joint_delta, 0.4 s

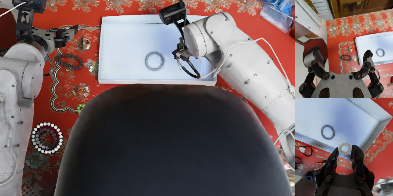R joints -26 -67 27 -73 -35 18 76, 534 -108 85, 28 13 -95, 42 -91 0, 39. L joints 69 -76 -85 -105 73 1 -60, 563 247 198, 82 -11 -56, -15 -99 -1, 120. Camera 93 2 1041, 30 0 -95, 0 -100 0

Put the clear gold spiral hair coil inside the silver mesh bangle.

R522382442598505545460495
